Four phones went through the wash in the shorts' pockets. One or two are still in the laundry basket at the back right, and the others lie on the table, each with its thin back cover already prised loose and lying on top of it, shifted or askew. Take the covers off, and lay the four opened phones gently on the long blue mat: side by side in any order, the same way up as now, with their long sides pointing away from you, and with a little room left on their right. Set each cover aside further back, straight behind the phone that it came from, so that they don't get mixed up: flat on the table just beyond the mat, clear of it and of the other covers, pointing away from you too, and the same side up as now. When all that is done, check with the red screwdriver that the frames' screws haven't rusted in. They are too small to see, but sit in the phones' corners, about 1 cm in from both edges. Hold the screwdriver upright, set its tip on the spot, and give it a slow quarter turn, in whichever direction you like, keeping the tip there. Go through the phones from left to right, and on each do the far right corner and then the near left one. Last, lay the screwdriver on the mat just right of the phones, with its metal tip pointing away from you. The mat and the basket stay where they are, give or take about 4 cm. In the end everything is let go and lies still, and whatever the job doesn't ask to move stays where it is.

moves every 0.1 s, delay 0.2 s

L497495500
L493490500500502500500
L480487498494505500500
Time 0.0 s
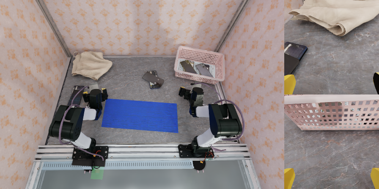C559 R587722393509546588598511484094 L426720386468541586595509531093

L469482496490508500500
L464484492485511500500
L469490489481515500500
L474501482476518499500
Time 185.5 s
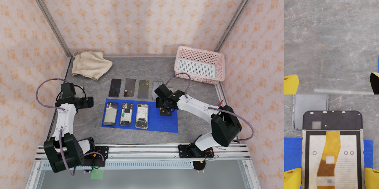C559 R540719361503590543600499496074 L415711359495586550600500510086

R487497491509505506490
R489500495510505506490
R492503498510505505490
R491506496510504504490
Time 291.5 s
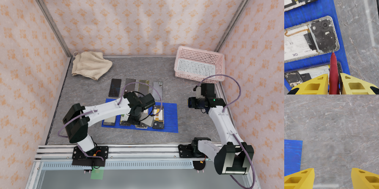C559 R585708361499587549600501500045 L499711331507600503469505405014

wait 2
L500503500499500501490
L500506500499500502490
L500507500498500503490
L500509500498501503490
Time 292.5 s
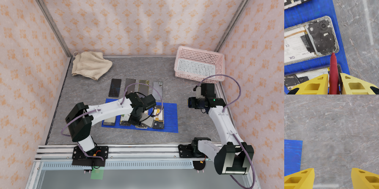C559 R585708361499587549600501500045 L499714331504600501469502405014

L499508499498500503490
L499509499498500503490
L500500500500500500490
hold
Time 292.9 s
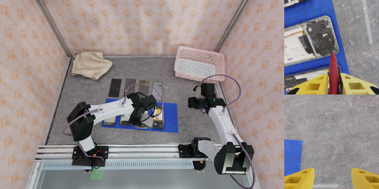C559 R585708361499587549600501500045 L499716331502600500469501405014

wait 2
L500501500500493500490
L500502500499486501490
L499502500499479501490
L499503501499475501490
L499503501499473501490
L499503501499472501490
L499503501499472501490
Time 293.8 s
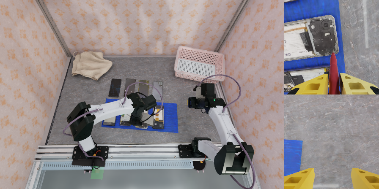C559 R585708361499587549600501500045 L499716331503600501486501401014

L499503501499471501490
L499503501499471501490
L499503501499471501490
L499503501499471501490
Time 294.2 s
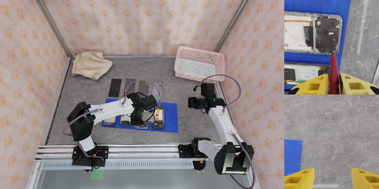C559 R585708361499587549600501500045 L498716331503600501507501400014

L499503501499471501490
L498503501499471501490
L498503501499471501490
L498503501499471501490
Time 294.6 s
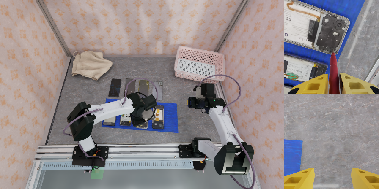C559 R585708361499587549600501500045 L498716331502600502533501406014

L498503501499471501490
L498503501499470501490
L498503501499470501490
L498503500499470501490
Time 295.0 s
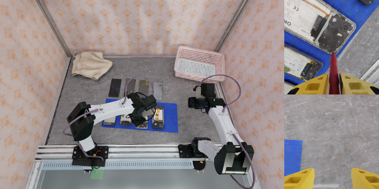C559 R585708361499587549600501500045 L498716331502600502555500417014

L498503501499471501490
L498503500499471501490
L498503500499471501490
L498503501499471501490
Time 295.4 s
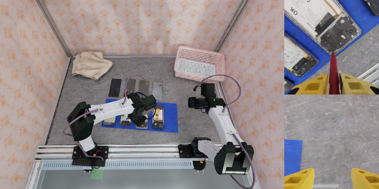C559 R585708361499587549600501500045 L498716331502600502574500433014

L498503501499471501490
L498503500499471501490
L498503500499471501490
L498503501499471501490
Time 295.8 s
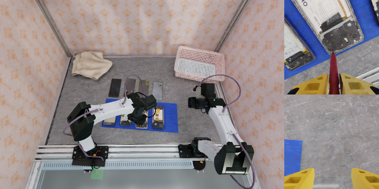C559 R585708361499587549600501500045 L498716331501600503587500450014

L498503501499471501490
L498503501499478501490
L498503500499485501490
L499493501501490497490
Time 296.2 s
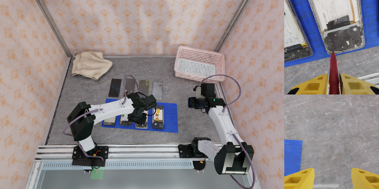C559 R585708361499587549600501500045 L498716331501600503597500474014

L499482502502493494490
L512473510504495491490
L525463519506495489490
L536465527505495489490
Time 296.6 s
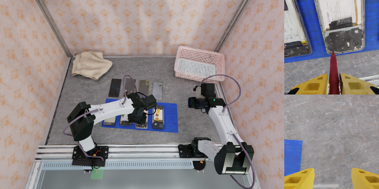C559 R585708361499587549600501500045 L498715331502600503598499479014

L539474530503495493490
L533492527499495499490
L528500526498495502490
L526498528498495501490
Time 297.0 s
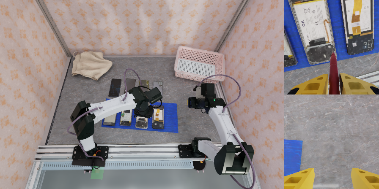C559 R585708361499587549600501500045 L513706339514599510597489479014

L527494529499495500490
L527494530500495499490
L527496530500495498490
L524497529500495499490
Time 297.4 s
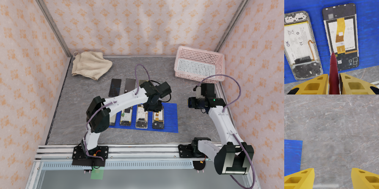C559 R585708361499587549600501500045 L524707348515598511597488481014

L513497521499495500490
L509500519499496500490
L506503516498496501490
L509504519499496500490
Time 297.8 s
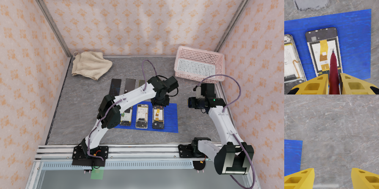C559 R585708361499587549600501500045 L533707355517598513597485482014

L508505518499496500490
L504504514499496500490
L502502513499496500490
L501500512499496500490
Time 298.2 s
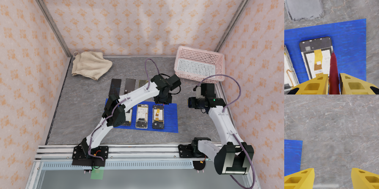C559 R585708361499587549600501500045 L538709360518597514597484483014

L499500510499496500490
L495503507498496502490
L491506504497497503490
L491508503496497503490
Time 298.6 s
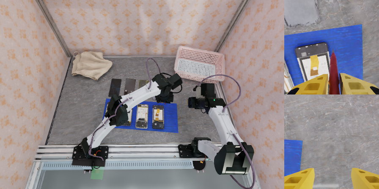C559 R585708361499587549600501500045 L539709362519597515597484483014

L491508503497497503490
L491507503497496503490
L491507503497497503490
L491507503497497503490
L492507503497497503490
L492507503497497503490
L492507503497497503490
L492506503497497503490
L492505503497497502490
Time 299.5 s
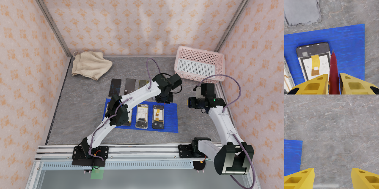C559 R585708361499587549600501500045 L539710362518597514597484483014

L492504503497497502490
L492504504497497502490
L492504504498496502490
L492504504498496502490
L493504504498497502490
L493504503497497502490
L493504503497497502490
L493504503497497502490
L493504504498497502490
L493503504498497502490
L493503504498497502490
L493503504498497502490
L493503504498497502490
L493503503498497502490
L493503503498497502490
L493503504498497502490
L493503504498497502490
L496499506498497500490
L498496507499497499490
L497499507499497500490
L494502505498497501490
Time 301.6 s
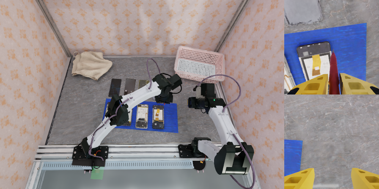C559 R585708361499587549600501500045 L539711362517598514597485483014

L492505504497497503490
L492506504497497503490
L493505504497497502490
L493502505498497501490
